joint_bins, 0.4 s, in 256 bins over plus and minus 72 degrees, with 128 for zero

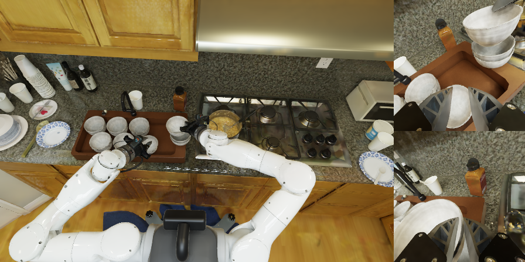R joints 34 -51 -29 -109 146 2 -32, 578 19 223, 74 45 -50, 32 -89 -32, 4. L joints 16 2 -28 -130 -83 47 1, 485 209 192, 75 -33 -57, -55 -79 -27, 23. Camera -81 -24 1113, 56 -1 -83, 2 -100 2

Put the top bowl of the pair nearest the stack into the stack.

128 129 127 128 127 129 129 0 133 92 135 128 74 131 227 80
